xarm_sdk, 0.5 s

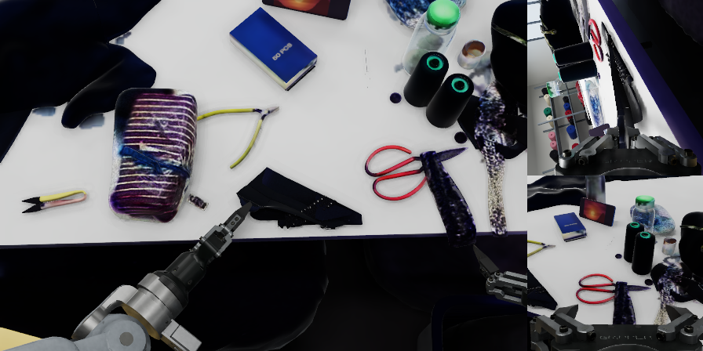R 303 -333 171, 78 24 -57, 30 -95 1, 102. L 388 27 37, 74 -64 -22, -1 32 -95, 9. Camera 111 7 969, 34 -1 -94, -3 -100 0
right.set_servo_cartesian([303.3, -333.3, 170.8, 178.8, -55.1, 18.2])
right.set_gripper_position(850)
left.set_servo_cartesian([388.1, 26.9, 37.1, -103.3, 13.2, -134.0])
left.set_gripper_position(76)

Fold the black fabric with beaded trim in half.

left.set_servo_cartesian([377.8, 27.9, 37.5, -108.8, 10.8, -135.0])
left.set_gripper_position(219)
